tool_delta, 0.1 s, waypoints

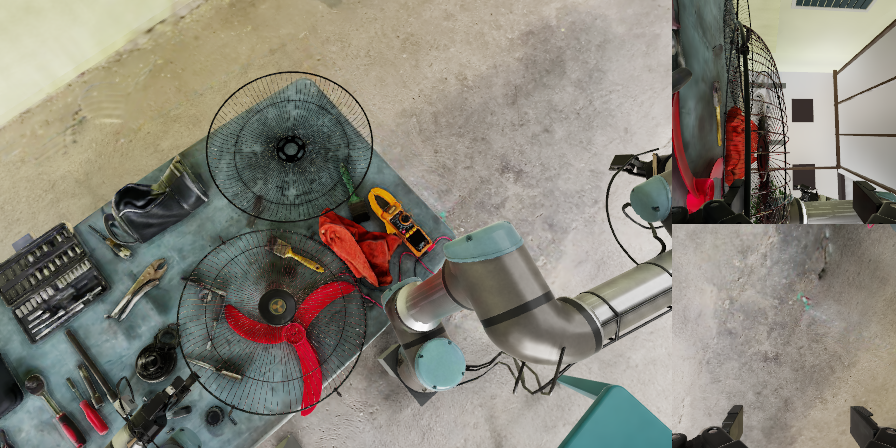R 707 982 415, 3 93 35, -91 -12 40, 88. L -351 1115 -52, 66 -9 74, -6 -100 -7, 88. Camera 1289, 0 96 28, 100 0 0

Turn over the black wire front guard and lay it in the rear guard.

R500499501500500500500 L500560505473499500500
